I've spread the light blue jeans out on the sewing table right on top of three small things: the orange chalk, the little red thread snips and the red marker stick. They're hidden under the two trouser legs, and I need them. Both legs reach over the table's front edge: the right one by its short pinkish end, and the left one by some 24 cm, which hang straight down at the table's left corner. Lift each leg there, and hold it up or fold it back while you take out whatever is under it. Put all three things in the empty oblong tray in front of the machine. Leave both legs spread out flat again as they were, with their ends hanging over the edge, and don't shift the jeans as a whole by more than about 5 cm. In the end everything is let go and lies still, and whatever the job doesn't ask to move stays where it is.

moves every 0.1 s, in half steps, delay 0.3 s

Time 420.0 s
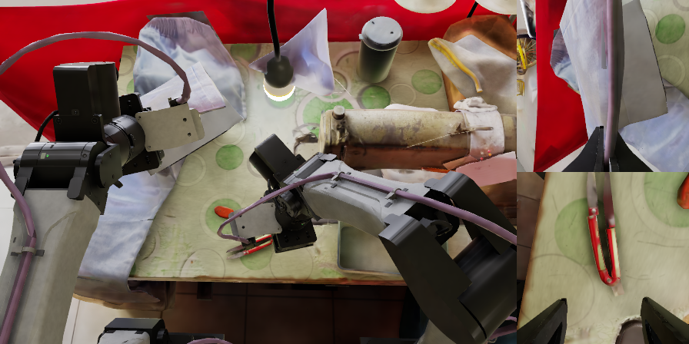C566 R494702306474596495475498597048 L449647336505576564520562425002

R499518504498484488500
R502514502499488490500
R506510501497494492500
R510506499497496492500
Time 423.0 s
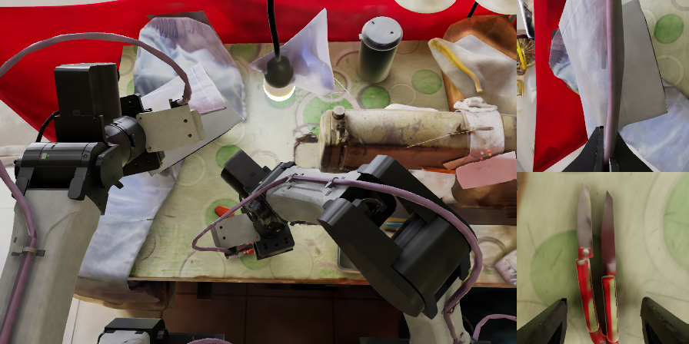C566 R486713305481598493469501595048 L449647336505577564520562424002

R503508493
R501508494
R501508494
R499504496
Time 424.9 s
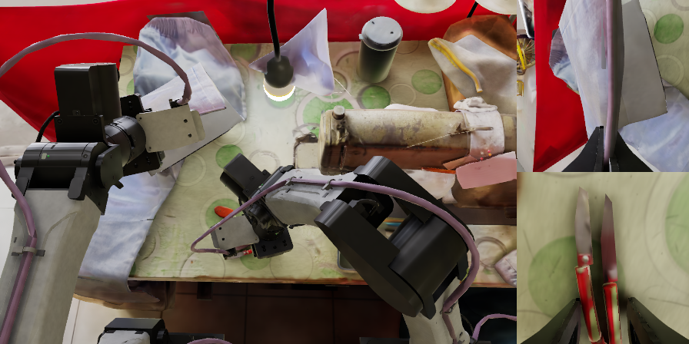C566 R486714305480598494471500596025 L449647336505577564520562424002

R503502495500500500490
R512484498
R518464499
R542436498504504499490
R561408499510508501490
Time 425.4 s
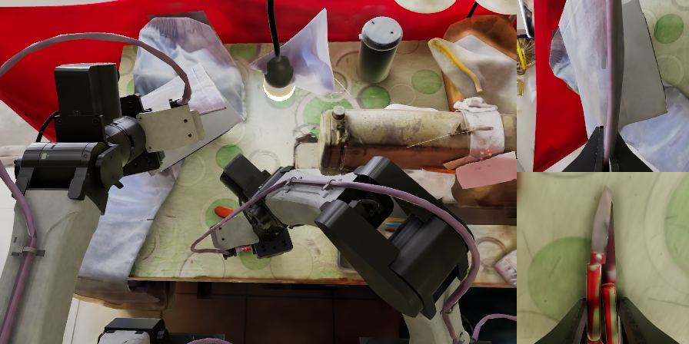C566 R486714305480598494472500596020 L449647336505577564520562424002

R582394496523518503490
R598398492533526501490
R601424483532530499490
R595440488530530498490
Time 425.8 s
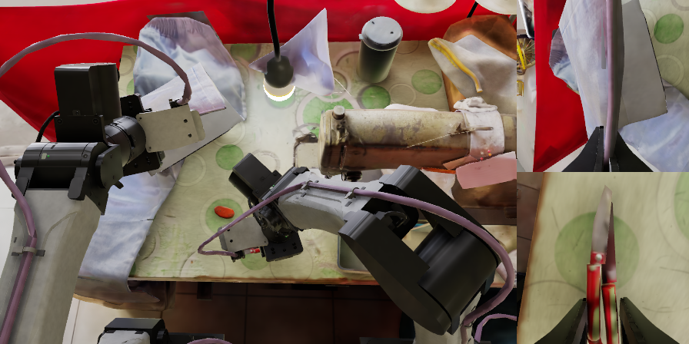C566 R492707303480598496474498597020 L449647336505577564520562424002

R585450498528530498490
R585458503524526500490
R590466505522524501490
R594470504520522499490
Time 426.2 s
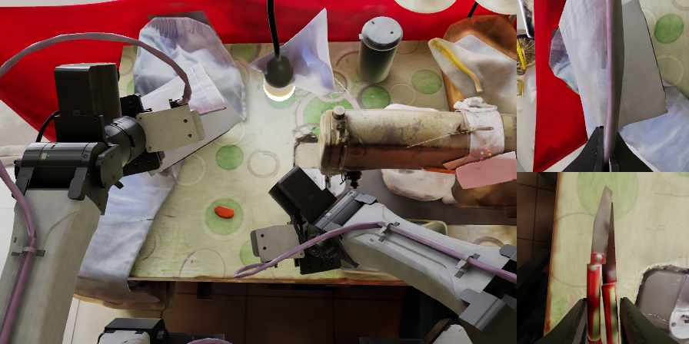C566 R505697299480597512484485598020 L449647336505577564520562424002

R567478504516512498490
R566482506512506498490
R572488508510504499490
R588490505510504501490
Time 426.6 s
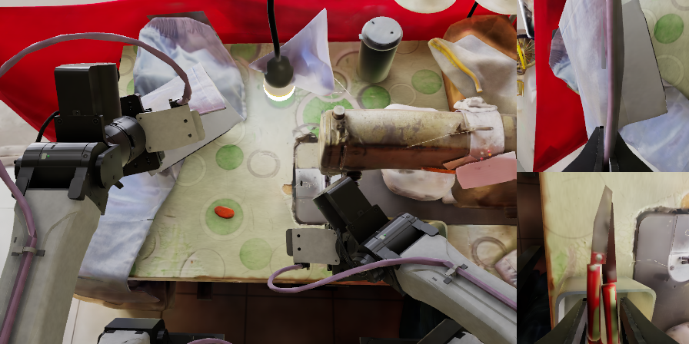C566 R521692297483595525500474597020 L449647336505577564520562424002

R559490501508496501490
R555492500509492503490
R559494501509490503490
R577496503510496502490
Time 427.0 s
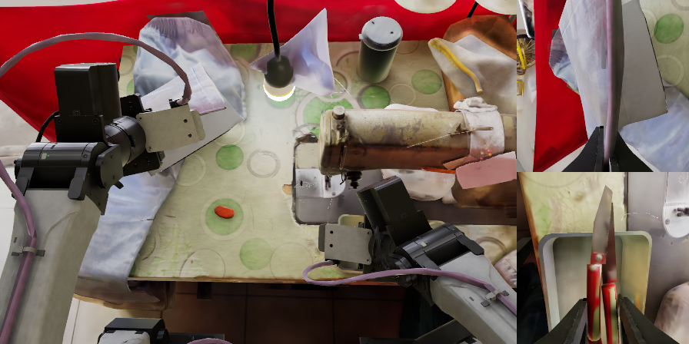C566 R534692298487594531508470595020 L449647336505577564520562424002

R551492503509490503490
R535514507509486503490
R532534513509486505490
R541548518511490504490
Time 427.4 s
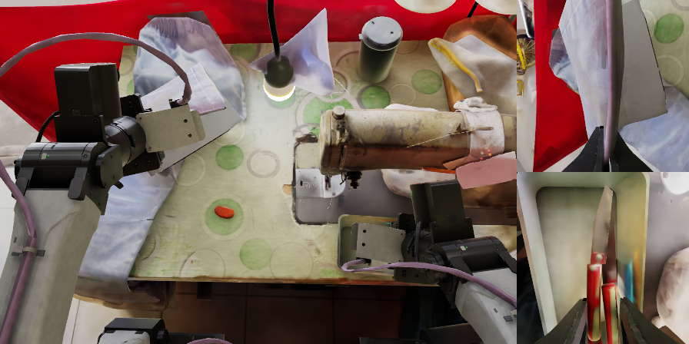C566 R547692298489594534512468594020 L449647336505577564520562424002

R528528524512490502490
R512518539518486501490
R503514546522488501490
R500522538518492501490
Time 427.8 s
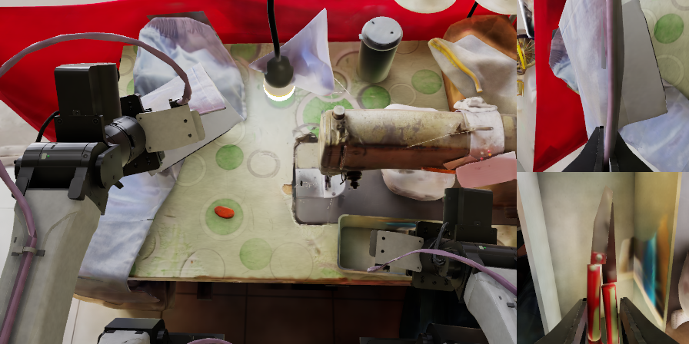C566 R553699296488594531512471595020 L449647336505577564520562424002

R501520534516494502490
R504508538518496501490
R504502538516496502490
R503502534514498502490
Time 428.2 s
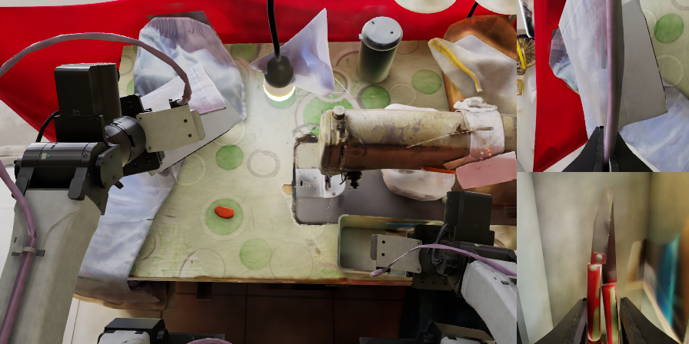C566 R554707297487594530508471595020 L449647336505577564520562424002

R502502530512498502490
R502504526512498502490
R502504524512498502490
R501500522512498502490
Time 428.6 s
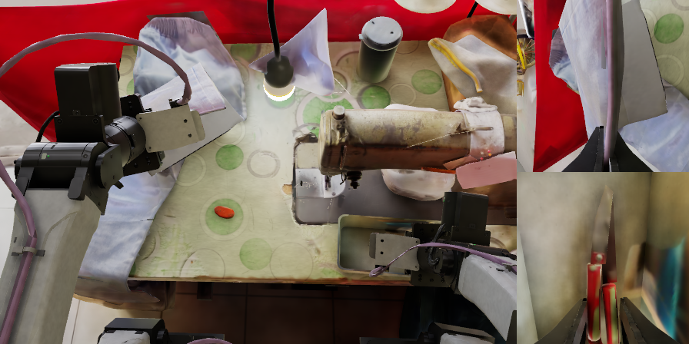C566 R555710300487594532508469595020 L449647336505577564520562424002

R501494522510498502490
R501488522510498502490
R501488518509498503490
R501488518509498503490
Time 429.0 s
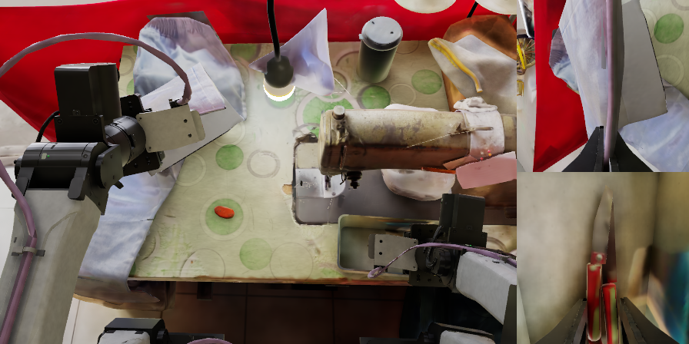C566 R555712300487593533508468594020 L449647336505577564520562424002

R500488516509498503490
R500490516509498503490
R500490514506498501490
R499492510
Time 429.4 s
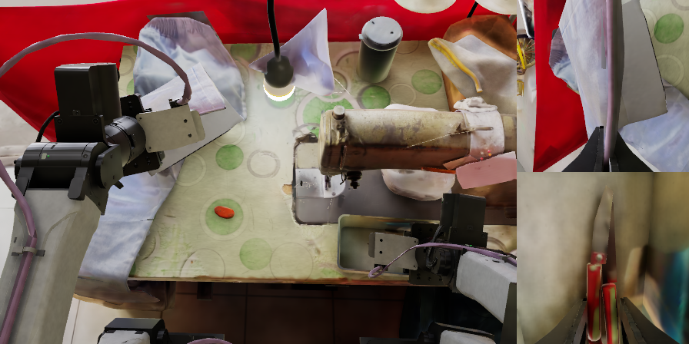C566 R555712301486593534508467594020 L449647336505577564520562424002

R501492508
R501494508
R501496506
hold
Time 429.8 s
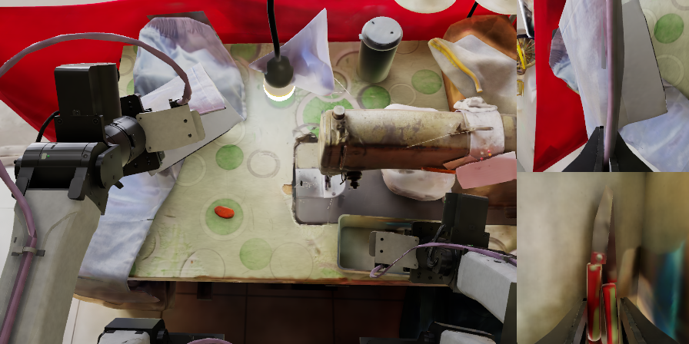C566 R555712302485592536507465593020 L449647336505577564520562424002

hold
hold
R500500500500502500514
R500500500500502500512
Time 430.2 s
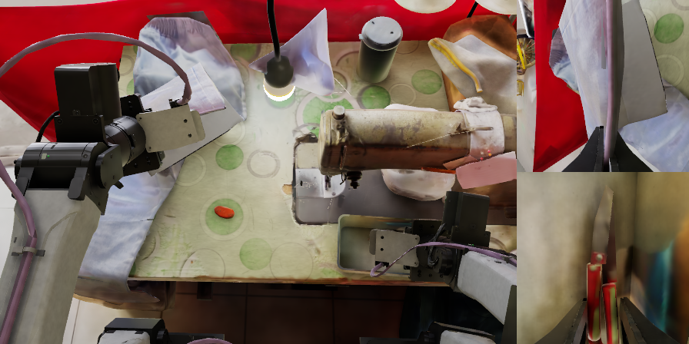C566 R555711303485592537507464593020 L449647336505577564520562424002

R500500500500500500508
hold
hold
hold
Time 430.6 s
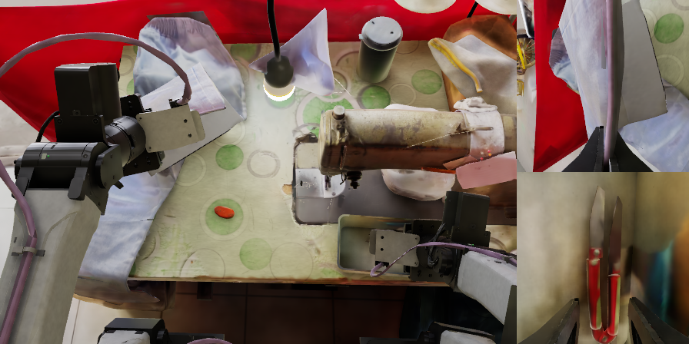C566 R555711303485592537507464593031 L449647336505577564520562424002

R499478494
R499456490
R491422481
R482410462490502501500
R456430450482504505500
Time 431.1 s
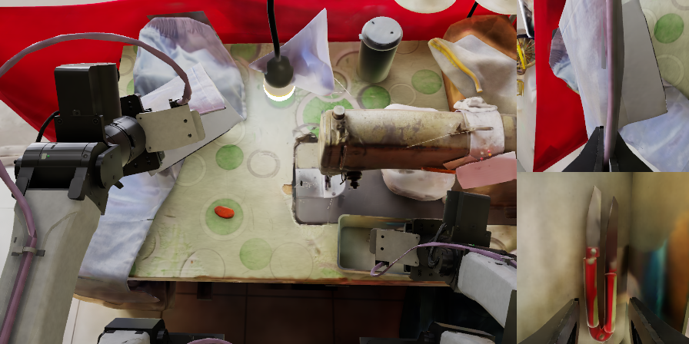C566 R555709304486591539507461592031 L449647336505577564520562424002

R433460443473504506500
R424486440467508507500
R430498452470516504500
R433500470476520502500
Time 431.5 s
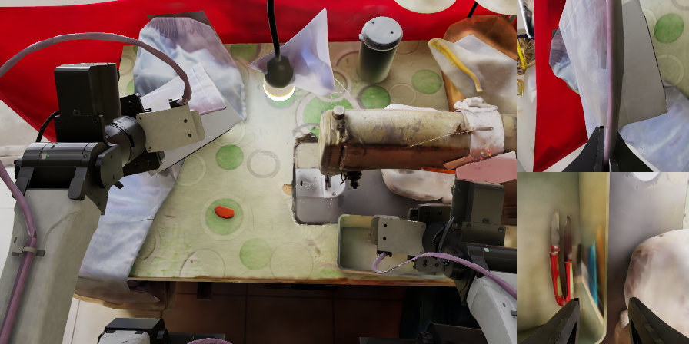C566 R551692305484587546505454589031 L449647336505577564520562424002

R431504484482522501500
R459504494488522498500
R460504500490524499500
R449500508494522501500
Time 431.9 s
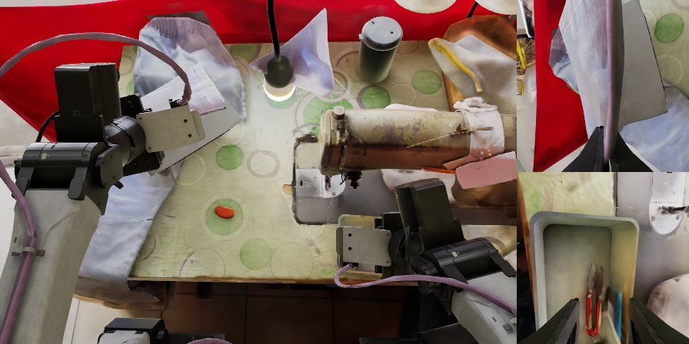C566 R537690299479591536503464593031 L449647336505577564520562424002

R427496509494518503500
R445496514498516502500
R446496516497520505500
R438498515495520505500
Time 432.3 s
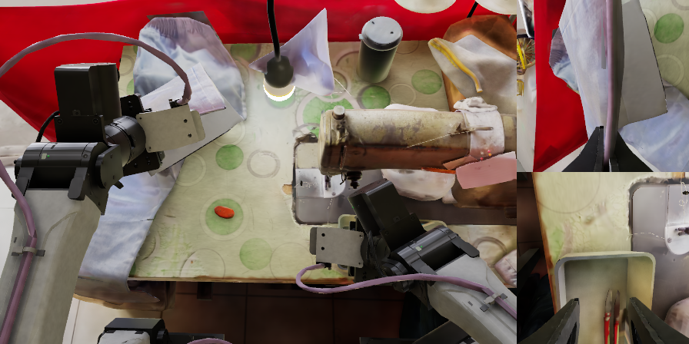C566 R526691296480594528507473596031 L449647336505577564520562424002

R419498514491518507500
R439498513495516507500
R440502515491518509500
R432506516487518510500
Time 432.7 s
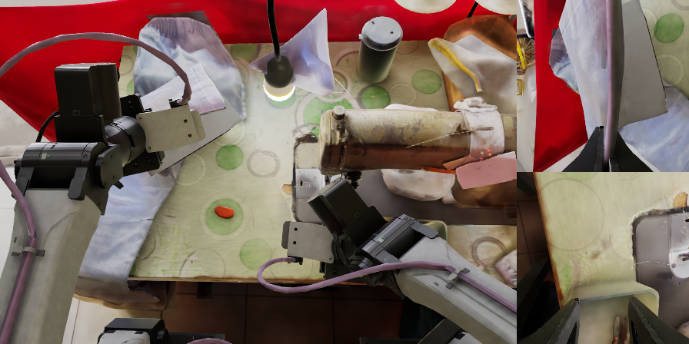C566 R515690297479595524512478597031 L449647336505577564520562424002

R413510515482516513500
R433504512488512512500
R436512520488512514500
R435522528488510512500
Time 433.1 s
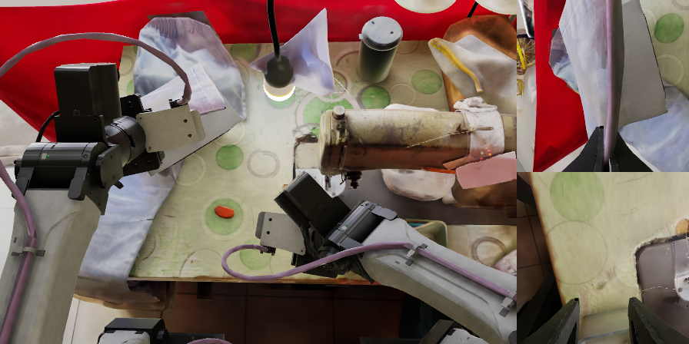C566 R506690298478595521518483597031 L449647336505577564520562424002

R422532536485510510500
R439524527491506509500
R442524533495504509500
R445530538495504507500
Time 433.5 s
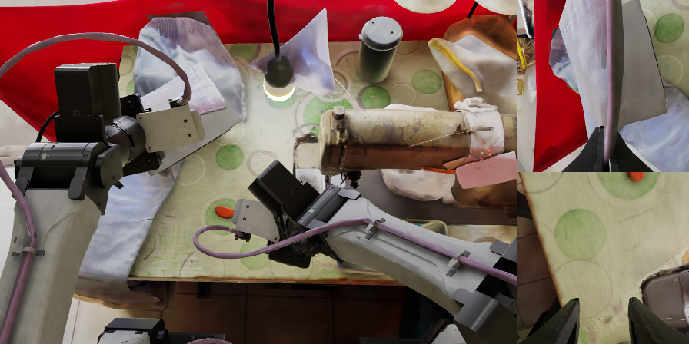C566 R496692302474595515525491597031 L449647336504577564520562424002

R439540550495502505500
R453534539497502505500
R463528534
R468526529499502504500
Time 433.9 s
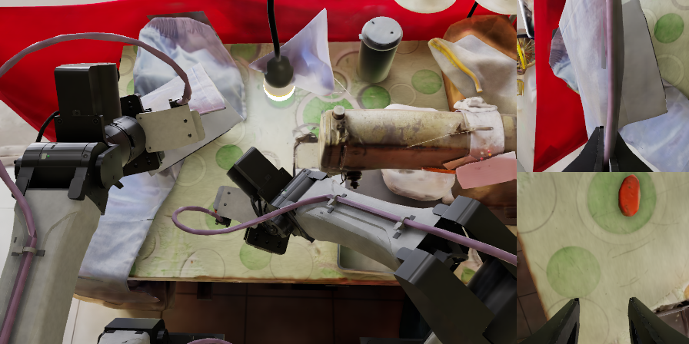C566 R486697308471595511528497596031 L449647336504577564520562424002

R468528529
R474528526496502503500
R481524521
R485520518
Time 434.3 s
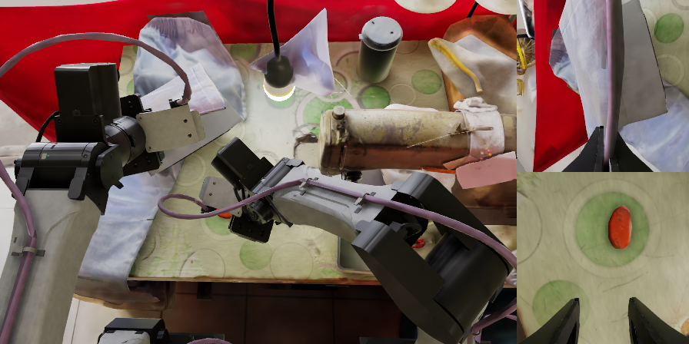C566 R479700313469595511528498596031 L449647336504577564520562424002

R488520516
R490522516
R490522516
R492522515496504501500
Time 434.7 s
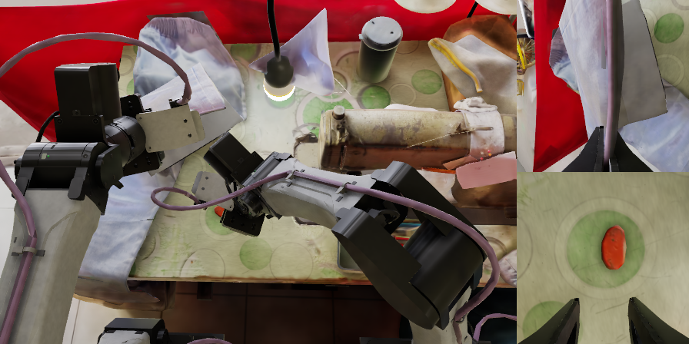C566 R475702316468594510528499596031 L449647336504577564520562424002

R496520513
R499518508
R501516506
R501514504
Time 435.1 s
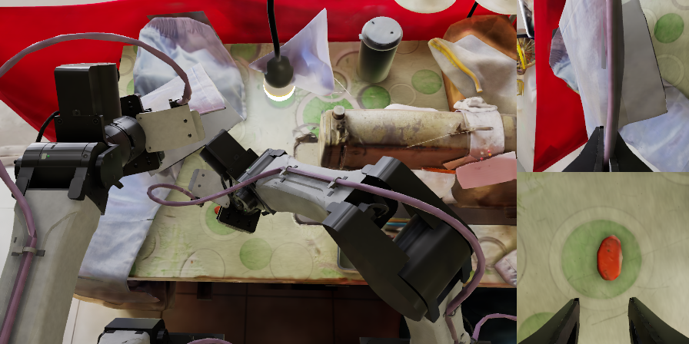C566 R474703318468594510528500596031 L449647336504577564520562424002

R501514504
R501514504
R501512504
R500508502
hold
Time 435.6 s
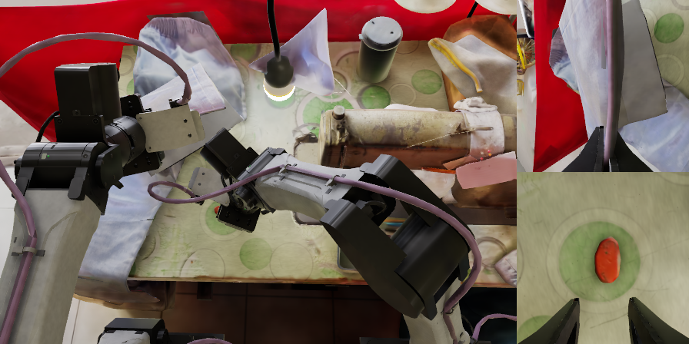C566 R474704318468594509529501596031 L449647336504577564520562424002

hold
hold
hold
hold
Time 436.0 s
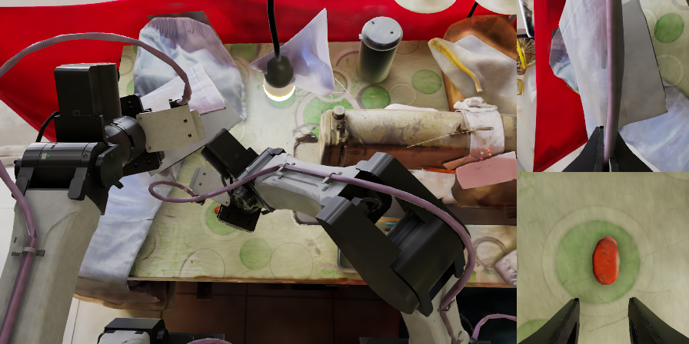C566 R474706319468594509529501596031 L449647336504577564520562424002

R490514503500500500512
R483526507500502500512
R477534507500502500507
R482524503
R484516502
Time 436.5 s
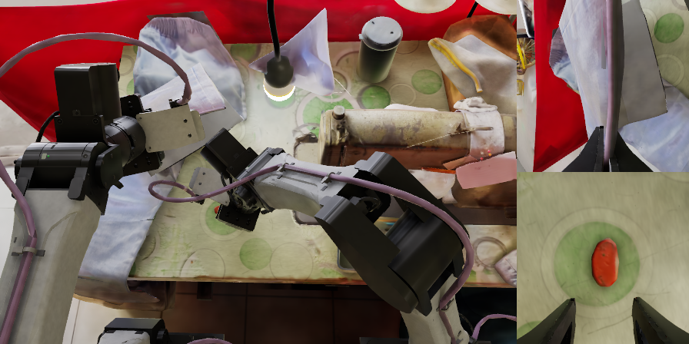C566 R473706319468594509530501595040 L449647336504577564520562424002

R482510503
R480512503502500500500
R482516499
R485516496
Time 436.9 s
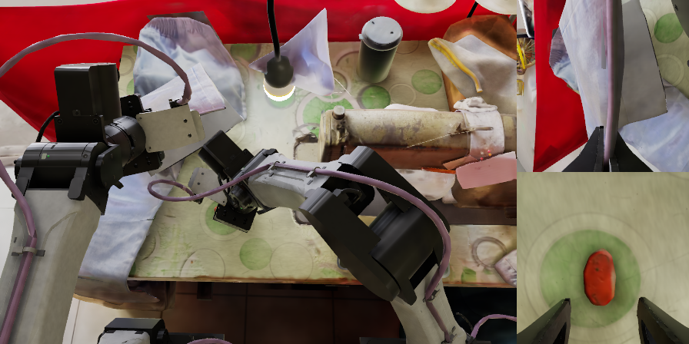C566 R472711321468594508532502595043 L449647336504577564520562424002

R485516496
R488514498504500497500
R490510498
R493506497
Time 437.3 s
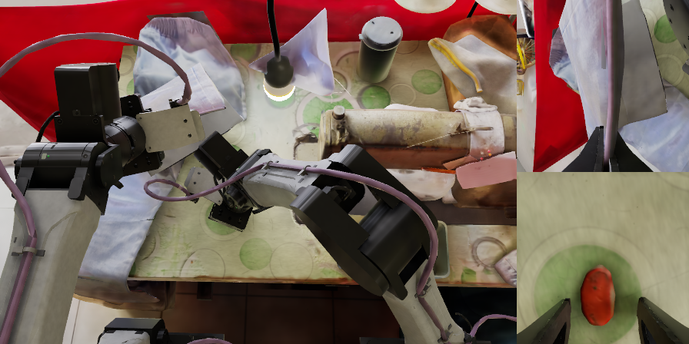C566 R469713322468594509532502595043 L449647336504577564520562424002

R497506496
R499506496
R499506496
R499506496
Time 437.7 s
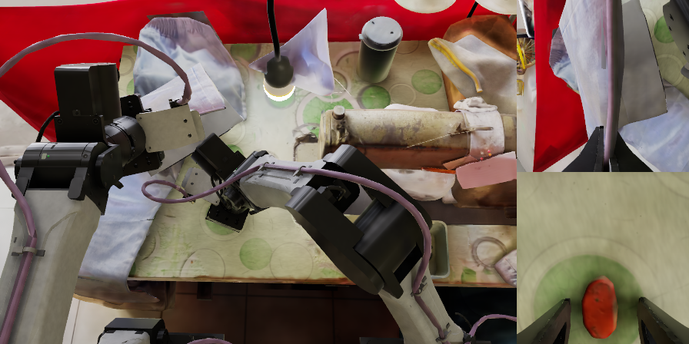C566 R468714322467594509532502595043 L449647336504577564520562424002

R501506496
R501504496
R504504497
R504504497
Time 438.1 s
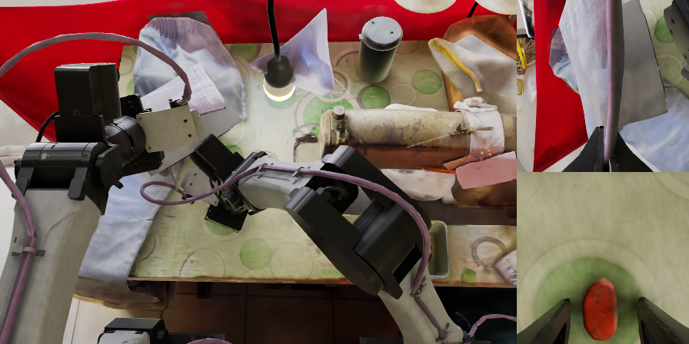C566 R467714322468594510532501595043 L449647336504577564520562424002

R504504497
R504504497
R504504497
R503504495498500500469
R504504497498500500469
R503504495498500498483
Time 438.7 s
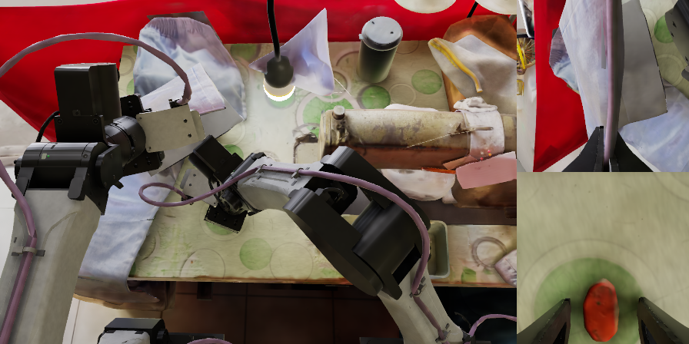C566 R467714322468594511532500595043 L449647336504577564520562424002

R506504497498500498490
R506504497498500498490
R506504497498500498490
R510492497
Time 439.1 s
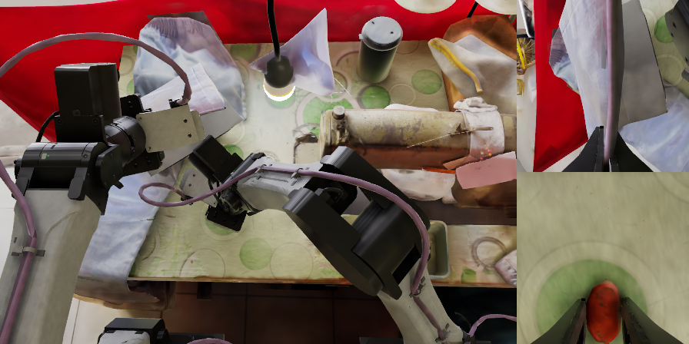C566 R467714322468594510532501595023 L449647336504577564520562424002

R516482496
R521464493
R527448490
R541430478502498500490
R547412475507498503490
R553408474511496506490
R554412472513494508490
R540434482511494506490
R543444479511492504490
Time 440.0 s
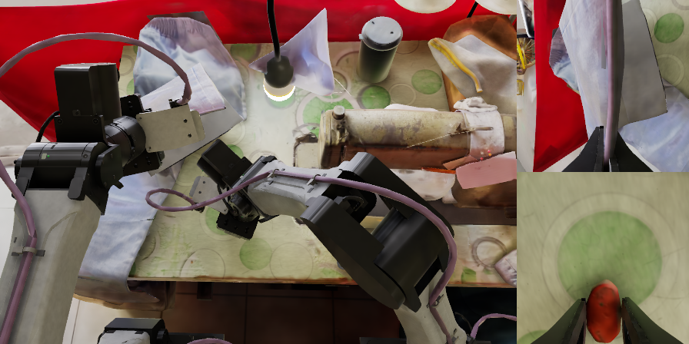C566 R474709315471596507532502595023 L449647336504577564520562424002

R547446477513492506490
R542452482513494506490
R546446483515492508490 L511510476505498503499
R548446485517490508490 L523520450507494509499
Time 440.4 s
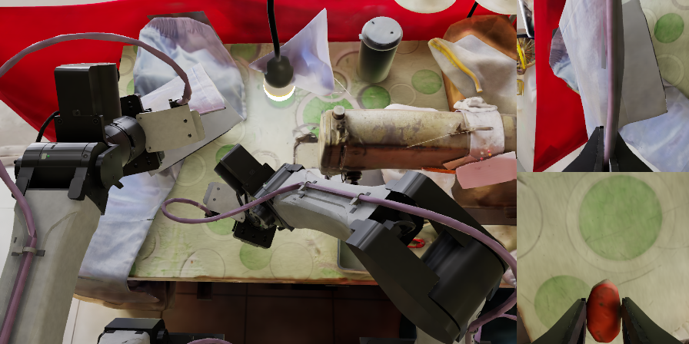C566 R481703311471595509529500596023 L449647336504577564520562424002

R543454488515492506490 L523520450507494509499
R549454489515490508490 L521518452509492509499
R555458488515490508490 L522522456509492509499
R551466488513490506490 L517524465507492509499
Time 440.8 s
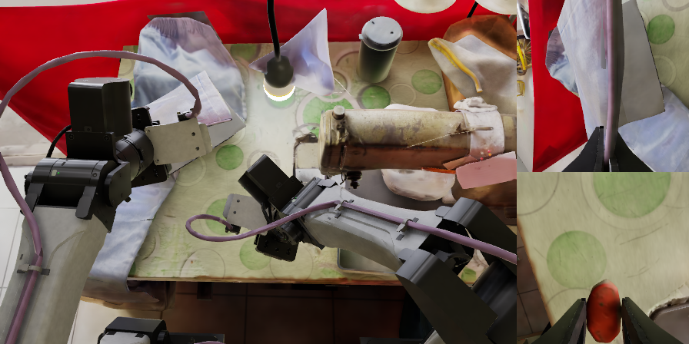C566 R492699304471595511526497596023 L452650331504576565518563425002

R551464486515488506490 L515522463507492507499
R553464488515486506490 L515522463509490507499
R568468484515486506490 L522528456509492507499
R569468486515484506490 L520528457509490507499
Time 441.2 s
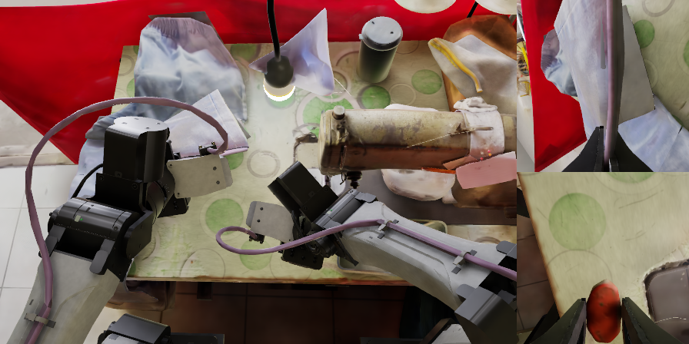C566 R500696301470595514524493597023 L457654323502575567515566426002

R561474487513482506490 L516524461509490507499
R557478488511480506490 L517524463509490507499
R551482490511480506490 L515524463509490505499
R547486491511482506490 L513522466509490505499
